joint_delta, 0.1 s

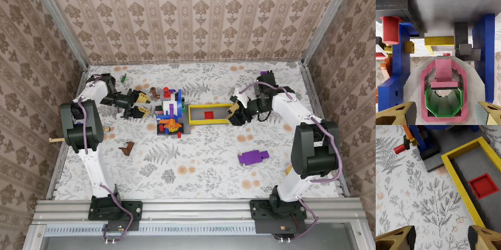R joints 7 97 70 -45 -48 -50, 337 -142 138, 11 76 -65, 92 -32 -23, 43. L joints 7 121 91 -64 62 -84, 400 197 116, 4 -88 -47, 100 4 1, 48. Camera -158 1 948, 49 3 -87, 0 -100 -3

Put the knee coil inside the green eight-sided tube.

R476461514383577486499 L500500500500500500501
